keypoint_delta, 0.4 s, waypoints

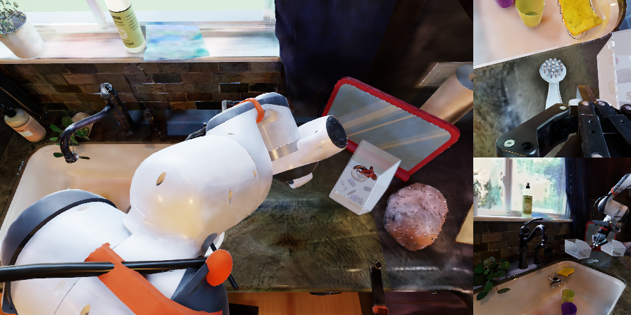R 44 748 365, -44 87 20, 28 -8 96, 0. Camera 850, -1 88 47, 100 1 0

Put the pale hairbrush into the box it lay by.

R486536480512506501511505501
